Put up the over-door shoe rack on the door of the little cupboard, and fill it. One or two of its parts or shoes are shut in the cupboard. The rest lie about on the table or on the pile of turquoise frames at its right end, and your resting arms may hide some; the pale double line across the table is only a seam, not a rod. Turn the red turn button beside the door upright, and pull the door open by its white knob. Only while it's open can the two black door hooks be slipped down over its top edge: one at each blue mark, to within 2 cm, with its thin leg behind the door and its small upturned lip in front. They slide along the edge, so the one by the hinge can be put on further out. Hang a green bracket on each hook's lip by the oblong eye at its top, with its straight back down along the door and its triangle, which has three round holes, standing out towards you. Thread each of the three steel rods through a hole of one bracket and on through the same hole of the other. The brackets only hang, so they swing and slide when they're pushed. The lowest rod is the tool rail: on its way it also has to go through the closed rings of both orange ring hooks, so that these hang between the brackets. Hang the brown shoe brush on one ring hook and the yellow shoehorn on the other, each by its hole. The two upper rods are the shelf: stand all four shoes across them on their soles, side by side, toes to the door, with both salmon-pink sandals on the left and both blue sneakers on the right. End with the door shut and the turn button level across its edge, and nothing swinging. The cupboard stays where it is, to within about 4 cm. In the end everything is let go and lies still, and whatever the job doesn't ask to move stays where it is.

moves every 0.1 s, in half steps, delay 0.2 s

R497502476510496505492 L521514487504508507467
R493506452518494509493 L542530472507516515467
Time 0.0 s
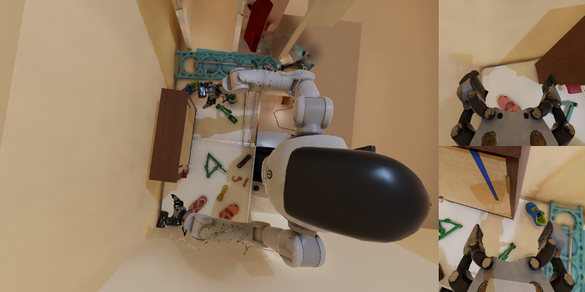C587 R472732325421560490487500599121e599709334 L426733176423561520527502596120e550720146

R494510435518490509495 L555544455506514513479
R494510435520490510492 L558544457506514513463
R494508435520492510493 L556542459507516515467
R493506433518490511500 L558546459506516513479
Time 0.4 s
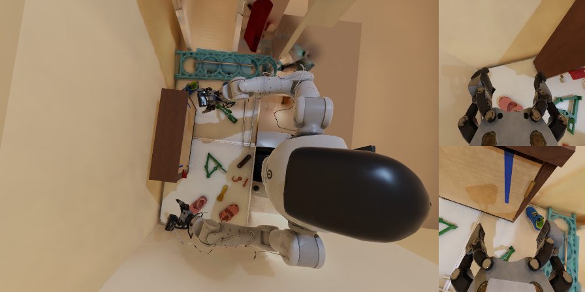C587 R470733317417556494483486598112e599710333 L433738172420551532537500593083e562721140

R490506430521490512492 L535534470502508506495
R491508425525490513493 L514518485
R492506435518490511495
R492504435518490509492
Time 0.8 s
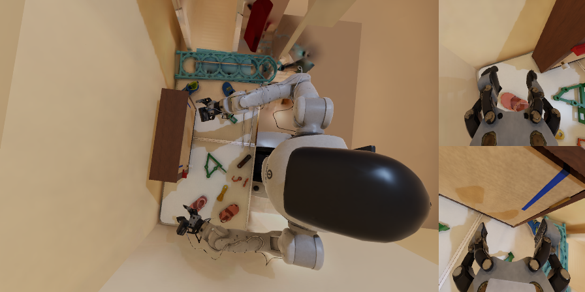C587 R469735305413550498480468593103e598712331 L441744167420544540545500589056e573719135

R490504434523490512493
R493508439518492509500
R493510439518492511492
R490510434523492512493
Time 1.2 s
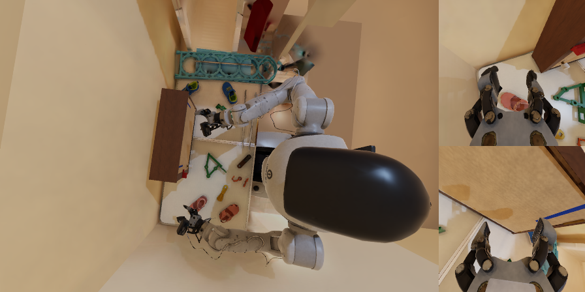C587 R467736292410543499477453585094e594715328 L442744167420544540545500589056e574719135

R493510439518492509495
R492508442518492509492
R490508434523490512493
R492510442518492509500
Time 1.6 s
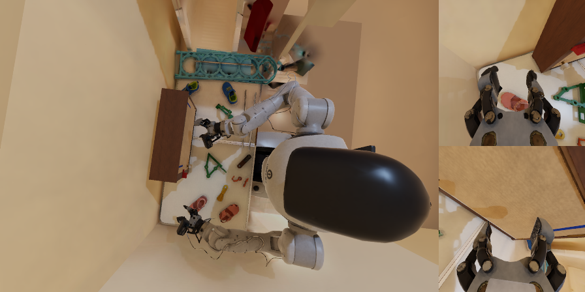C587 R466737280406535500477439576086e591719323 L442744167420544540545500589056e574719134

R492510442519492509492
R490508436524492511493
R494508441518492509495
R492510442518492509492
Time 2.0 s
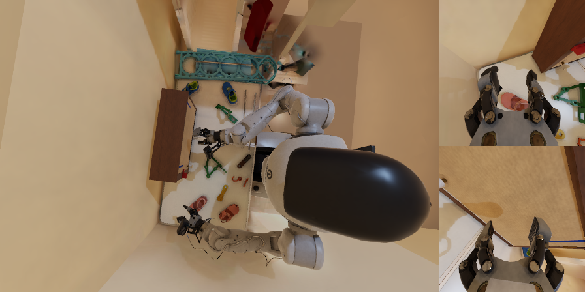C587 R464739268404527500479425563076e586722318 L442744167420544540545500589056e574719134

R490510434525492513493
R492508442520492510500
R493508444518492509492
R490508436523492512493
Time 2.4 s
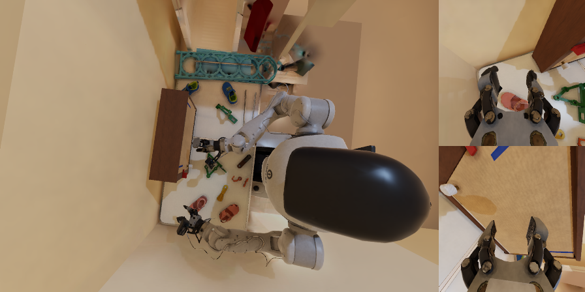C587 R463741255402520498482415550067e581725312 L442744167420544540545500589056e574719134

R492510442519492509495
R492508442520492510492
R488506437525492513493
R492508442519492509500
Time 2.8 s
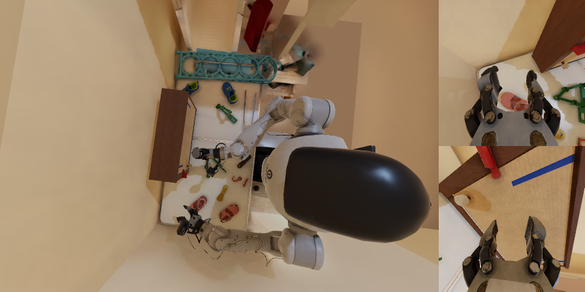C587 R461742244401513494486408535059e577727306 L442744167420544540545500589056e574719134

R491508444519494509492
R491508444521494512492
R493508444518492511495
R495506470512496505500
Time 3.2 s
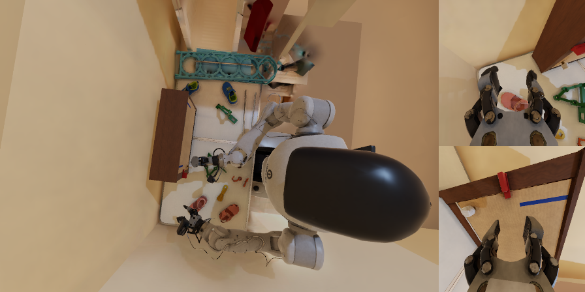C587 R460744232401506491492402520049e571727299 L442744167420544540545500589056e574719134

R495502477509496503493
R496502474510496505493
R495502472510496505500
R497502476508498504500e467492496
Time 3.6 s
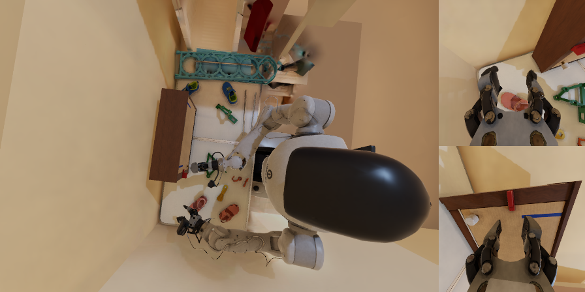C587 R459745225401502487496401511042e567727295 L442744167420544540545500589056e574719134

R496502482506498505500e466490500
R496498482508496504500
R496502487507498502500
R497500484506498505500
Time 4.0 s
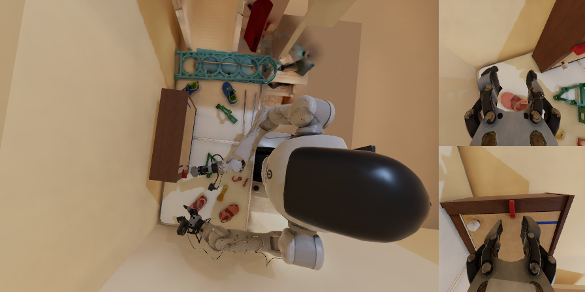C587 R459746220401500485499400506040e563726294 L442744167420544540545500589056e574719134

R498500486506498505500
R498500492e475492502
R497498497e478492505
hold
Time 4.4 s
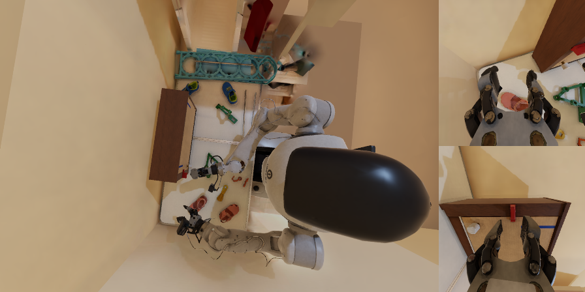C587 R458746217401499484501400502040e561726292 L442744167420544540545500589056e574719134

hold
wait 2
R487502500
R476500497
R473496494
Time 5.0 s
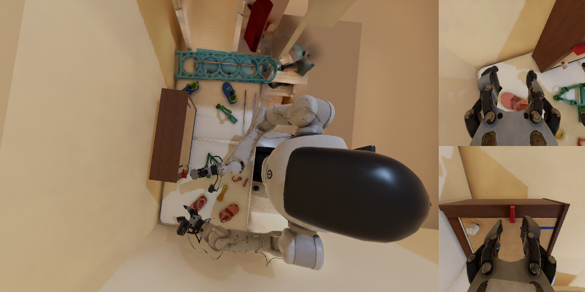C587 R458746217401499484501400501040e559725293 L442744167420544540545500589056e574719134

R484496497
R489498497
R486498496e482492497
R484496495e478490496
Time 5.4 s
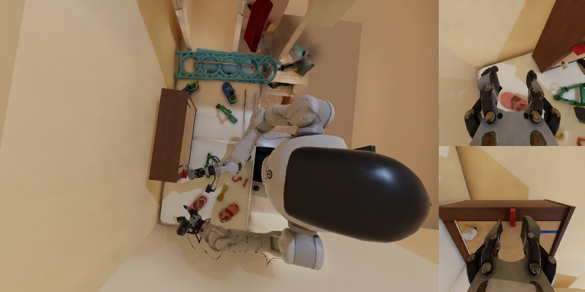C587 R454746217401499484501400501040e556724291 L442744167420544540545500589056e574719134

R484496495
R486498496
R488498495
R493498498500500500476
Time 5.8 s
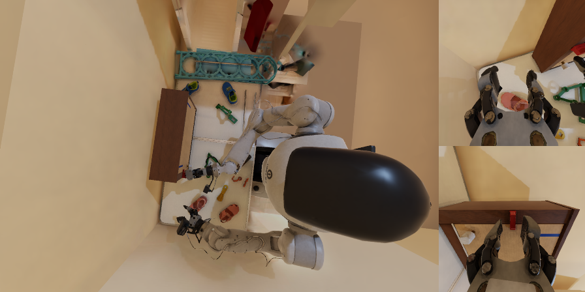C587 R451746216401499484501400501040e554723290 L442744167420544540545500589056e574719134

R497498499500500500476
R499498498500500500485
hold
hold
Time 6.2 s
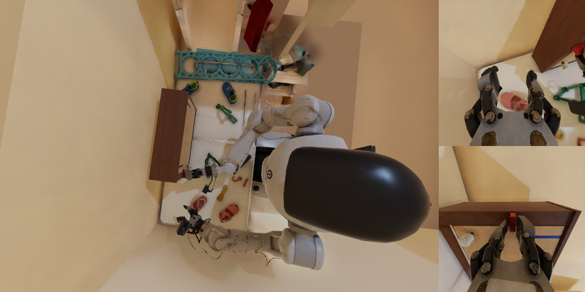C587 R450746216401499484501400501018e553723290 L442744167420544540545500589056e574719134

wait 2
R498498501467500494500
R498500501436500489500
R502502499426500486500
R504504499426500486500
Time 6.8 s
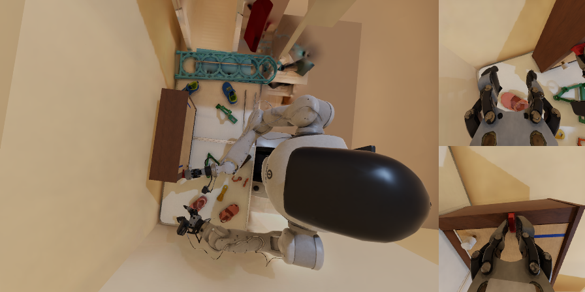C587 R449745216401499484498402518016e554723289 L442744167420544540545500589056e574719134

R504502501426500486500
R504502501426500486500
R504502501426500486500
R504502499424502486500
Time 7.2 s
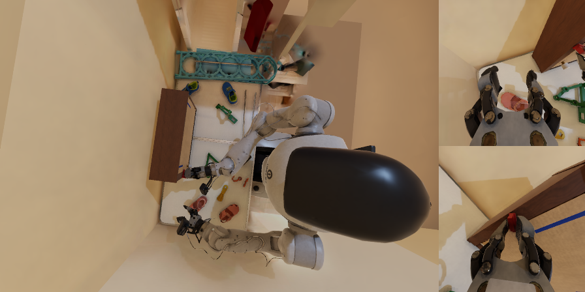C587 R449745216401500484489426566016e560726286 L442744167420544540545500589056e574719134

R503502501424502486500
R503504501426500484500
R503506503426500484500
R503502503424502486500
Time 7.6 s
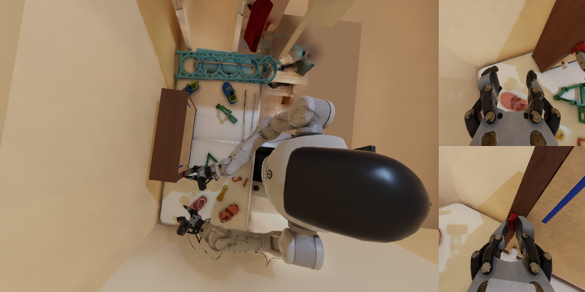C587 R449744216401501483483474595016e566728281 L442744167420544540545500589056e574719134

R505504503458502492517
R504504501491502497517
R503504501499500498511
hold
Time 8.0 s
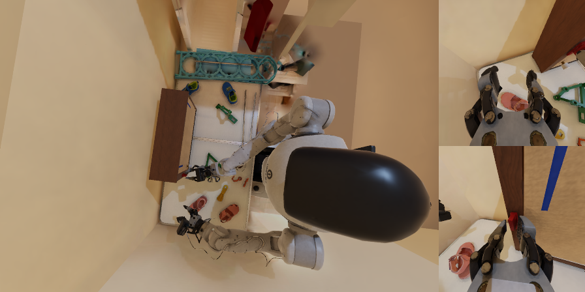C587 R449745217402502482483513598027e571728275 L442744167420544540545500589056e574719134

hold
hold
hold
hold
hold
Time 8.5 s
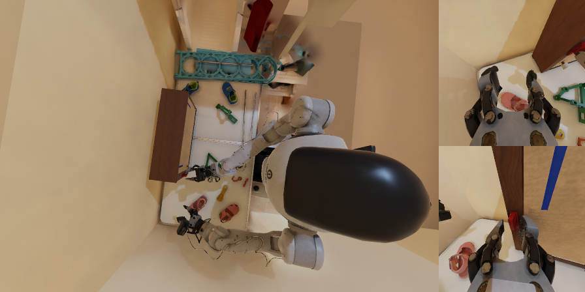C587 R449745217402502482483513598033e572728276 L442744167420544540545500589056e574719134

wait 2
R526512509503502497500
R552524517504502492500
R555528514504500492500
R531542518507502487509
R511558522511504482509
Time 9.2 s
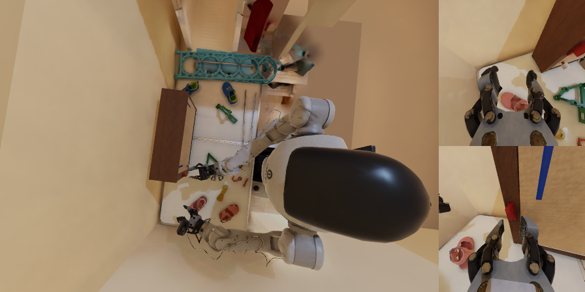C587 R455748220402506484484512598033e576729278 L442744167420544540545500589056e574719134

R505554522511504482505
R503558524511506482506
R504562526511506482506
R503556522512504484500
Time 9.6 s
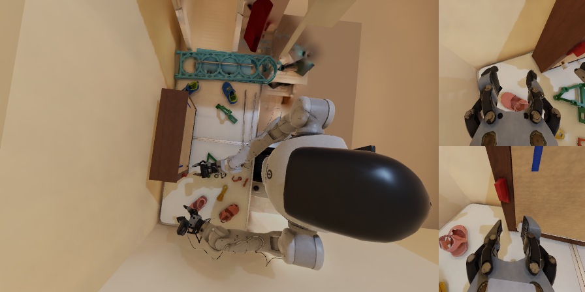C587 R458759223403519487488508599042e579730280 L442744167420544540545500589056e574719134

R488540516509502489500
R478532511506502492500
R477524507505502494500
R484516503
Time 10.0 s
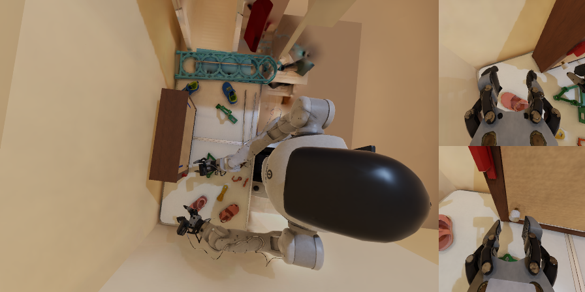C587 R458769227405530491491502600047e577730280 L442744167420544540545500589056e574719134

R484510501
R481506500
R480502498500500500500
R482500497
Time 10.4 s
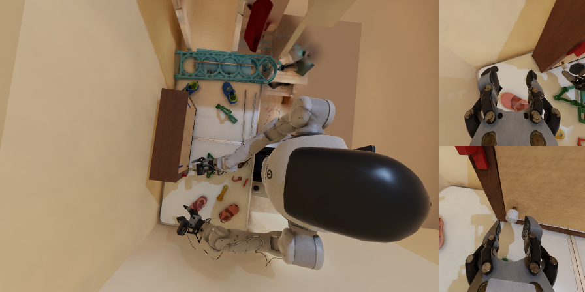C587 R455773228406533492492501600047e574729278 L442744167420544540545500589056e574719134

R482500497
R483502499
R487500500
R494498500500500500465
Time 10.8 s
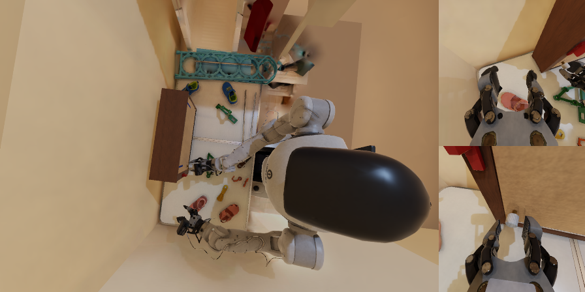C587 R452774228406533492492501600047e571729277 L442744167420544540545500589056e574719134

R496496499500500500465
R497496499500500500477
R496496499501502502484
R496496499501502502484
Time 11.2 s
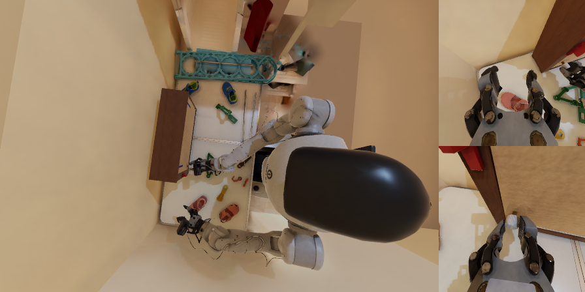C587 R451774228406533492491501600028e570728277 L442744167420544540545500589056e574719134

R496496501501500502484
R496496501
R496496499
R496496499
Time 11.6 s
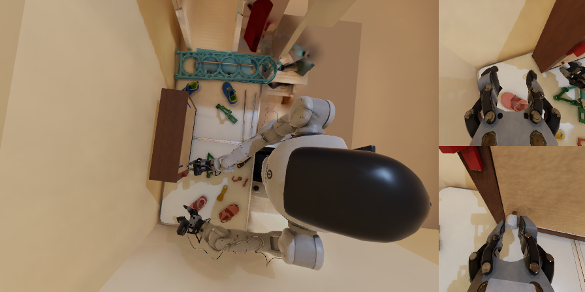C587 R451774228406533492492501600028e571728277 L442744167420544540545500589056e574719134

R496496501
R496496501
R496496499
R496496501
R496496501
R527496500500490500490
R556496499500482500490
R558496498501484502490
R559496502501482502490
R566496504501480502490
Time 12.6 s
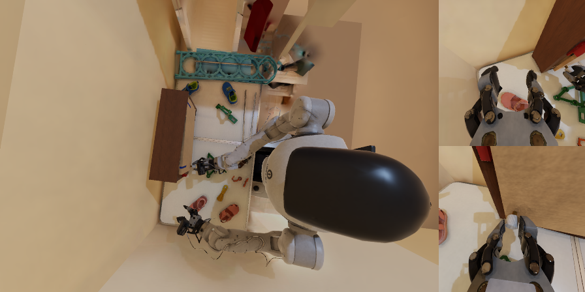C587 R458774227407534485484502599028e576730282 L442744167420544540545500589056e574719134

R558496505501482502490
R557496509501484502490
R566496511501480502490
R558496511501482502490
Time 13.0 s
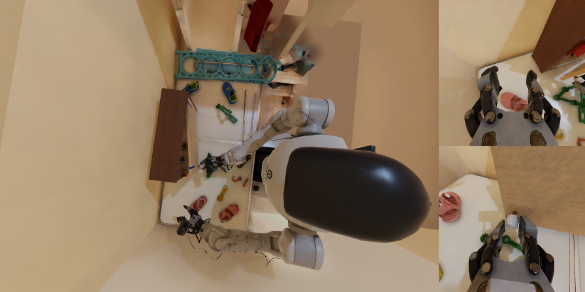C587 R470774228410534472471501596028e585730292 L442744167420544540545500589056e574719134

R555496514501484502490 L515510522499502498500
R557496515501482502490 L530520547499504496500
R558496517501482502490 L538524561498506494500
R557498520501482502490 L540524561498506494500
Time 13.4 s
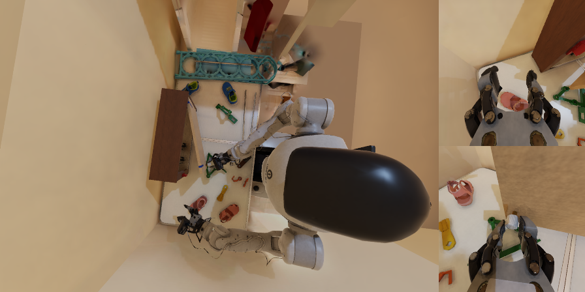C587 R483774230414534461459501591028e593727303 L443745169420545540546501589056e575719135

R558498524501482502490 L540522561498504494500
R556498524501482502490 L538524559500504494500
R555498527501482502490 L538522561500506494500
R555498529500482500490 L540524561498506494500
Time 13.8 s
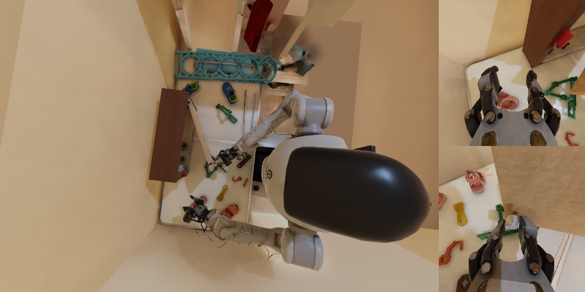C587 R495774234420533450447501585028e598722314 L451749181423548542548501588056e579720138

R551498530500484500490 L538522561498506494500
R550498532500482500490 L534524563498506494500
R553498536501482502490 L529524566498508494500
R549498535501482502490 L527524565498508494500
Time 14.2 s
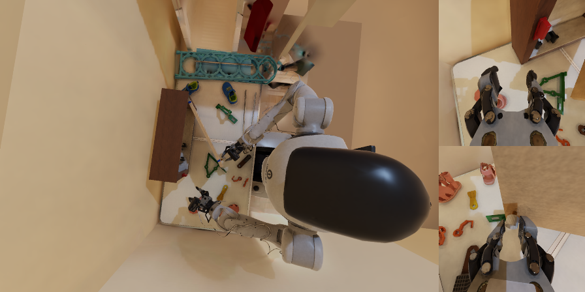C587 R506774240428533439436501577028e602716324 L458754192427552544552501586056e582720141

R547498537501482502490 L512526565499508496500
R549498541501482502490 L503528570499510496500
R544498541500484500490 L498528568499510496500
R542498541500482500490 L491526566499512496500
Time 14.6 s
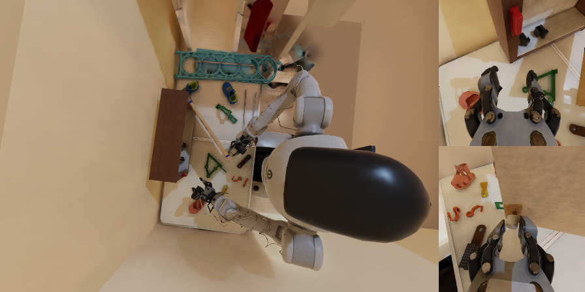C587 R517774247437533430426501568028e603708333 L462759205431555547557501582056e581722145

R541498544501482502490 L487528565499514496500
R538498540501484502490 L485524559499512498500
R521498527501490502490 L489514539499506498500
R506498511 L491512532499506498500
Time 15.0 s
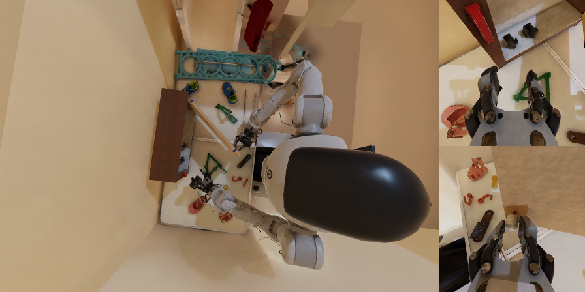C587 R526774255446533423418501557028e602700340 L460765218437557552563500577056e574724150

L491514532499508498500
L493514532500506500500
L494508527500504500500
L496508522499504498500
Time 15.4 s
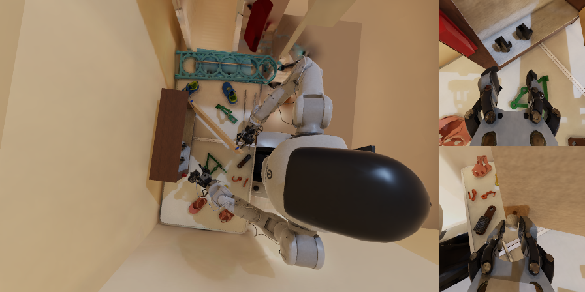C587 R528774257449533421416501555028e602698342 L458768224440558555567500574056e569724153

L495506518
L497506518500504500500
L497506518
L497506516499504498500
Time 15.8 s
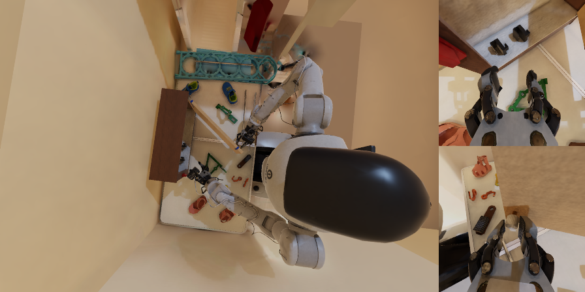C587 R528774257449533421416501555028e602698342 L458769228441558556569500573056e566725155

L497506516
L497502509
L499502504
hold
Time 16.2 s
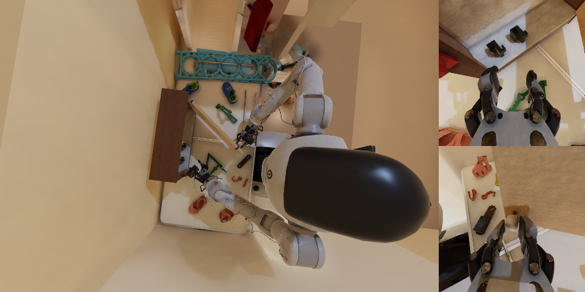C587 R528774257449533421416501555028e602698342 L457770231443559557570499571056e564725156

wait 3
L486496528501492496500
L471492555499482492500
L466486572501480491500
L478490549502486493500
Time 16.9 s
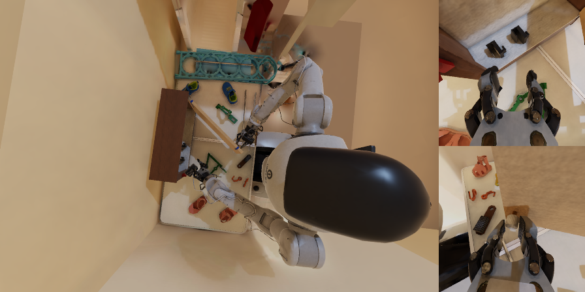C587 R528774257449533421416501555028e602698342 L455770233441561554567498575056e563725160

L477498545500486494493
L469502554497482490493
L468498571497482490500
L476496550498488494500
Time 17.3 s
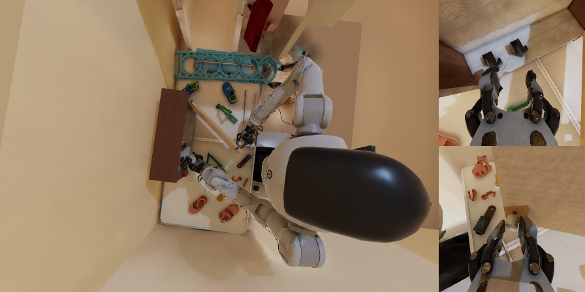C587 R528774257449533421416501555028e602698342 L449770244439564546556495583052e557724172

L478508545490490495500e449476537
L472520543482488495500e435468541
L474514550482492497500
L478510536487494498500
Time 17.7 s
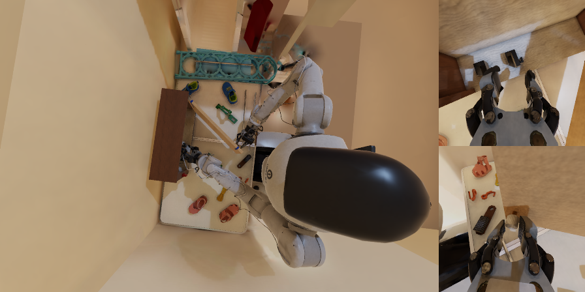C587 R528774257449533421416501555028e602698342 L444771253437569536547497588050e548719183

L477502514496494501500
L475496495504492505500e479492492
L479496486506492506500e482498483
L481498487502496506500
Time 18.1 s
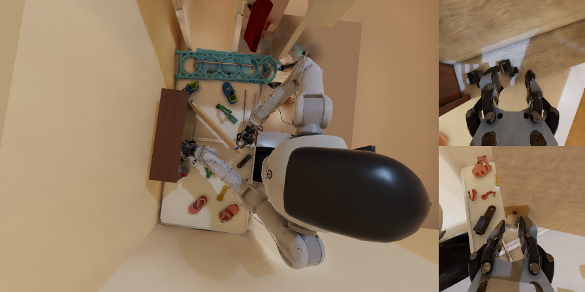C587 R528774257449533421416501555028e602698342 L440772259436571529542502591050e540714191

L485498492501494504500
L485496492503494503500
L487496493503496503500e488498489
L487498492503494503500e485498486
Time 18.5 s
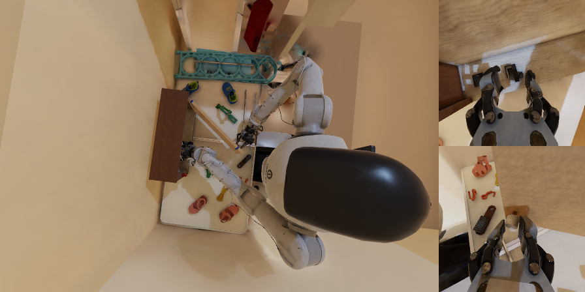C587 R528774257449533421416501555028e602698342 L436771257432568527538501592050e538714189

L487498492
L494500495
hold
hold
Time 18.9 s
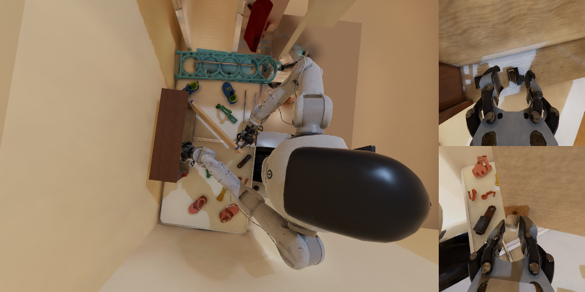C587 R528774257449533421416501555028e602698342 L434771257430566527536500593050e536713188

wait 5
L482520508503500501500
L464540513
L477532507
L490528503
L493536504
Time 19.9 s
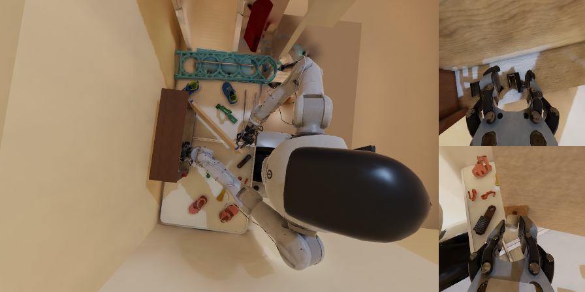C587 R528774257449533421416501555028e602698342 L430776258429565527536499593050e533709191

L498530501
L500514500
L499506504
L499504504500502500462
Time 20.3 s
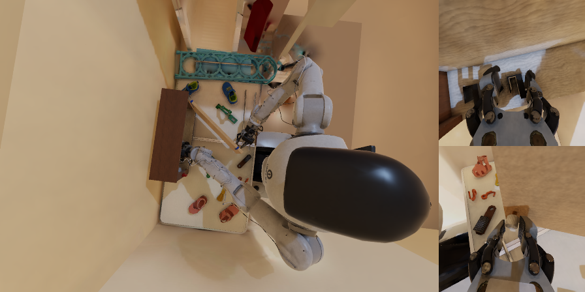C587 R528774257449533421416501555028e602698342 L428781258429566527535500594050e529705195

L501502504500502500462e491494497
L501500502500500500475
L497498499496502501479
L497500499500500500479
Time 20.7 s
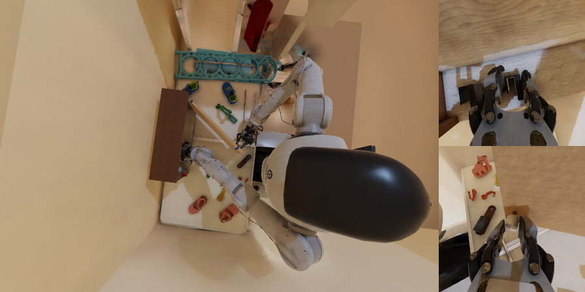C587 R528774257449533421416501555028e602698342 L429782258430566528536498593034e528704196

L500500500500500500479
L506470498
L510440499
L506452505
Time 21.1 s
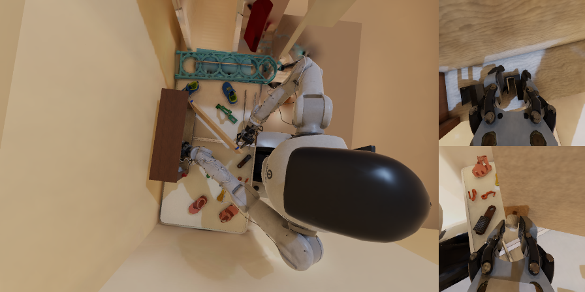C587 R528774257449533421416501555028e602698342 L429781258430566527536500593034e528704195

L504482507
hold
hold
hold
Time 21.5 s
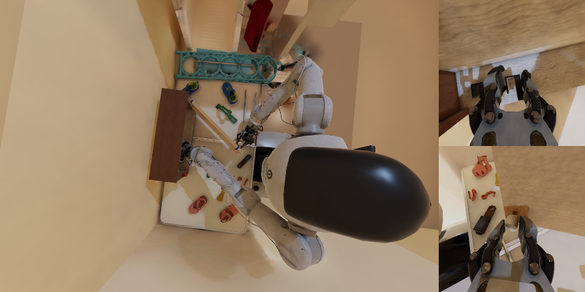C587 R528774257449533421416501555028e602698342 L430774258430566528536499593034e531709189

hold
L514478491511506509490
L527454481521512519490
L536450474524512524490
L539450477526514523490
R477500480500510500490 L539450477528514521490
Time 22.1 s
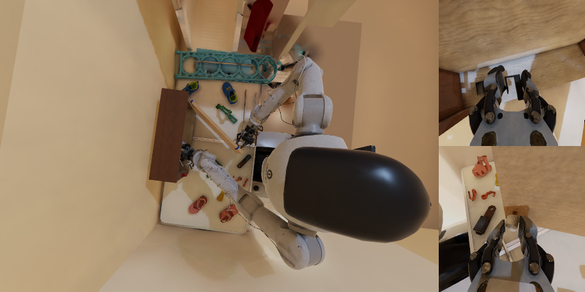C587 R528774257449533421416501555028e602698342 L432768256426556537541494591033e537715180

R454500460500518500490 L535450472526512521490
R465498469500514500490 L522470483514506512490
R464498472500514500490 L522472483514508512490
R450500461500520500490 L527452481523512520490
